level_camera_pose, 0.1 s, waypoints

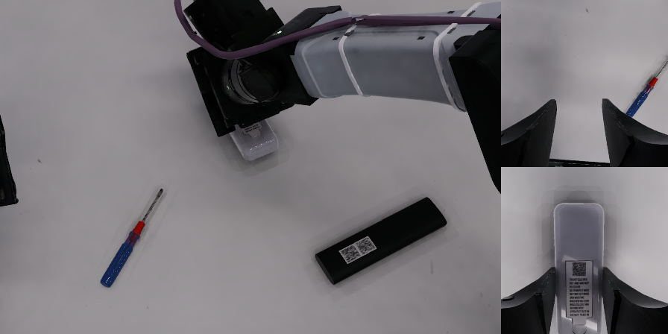R -16 667 505, -23 79 57, 90 -5 42, 46. L -266 561 336, -6 76 64, 99 -6 16, 47. Camera 696, 0 85 53, 100 0 0
R496667376477579557590495542046 L434640334494576564599494516047

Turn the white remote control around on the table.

R496659376454573552574499567040 L444645334504572569600495499046
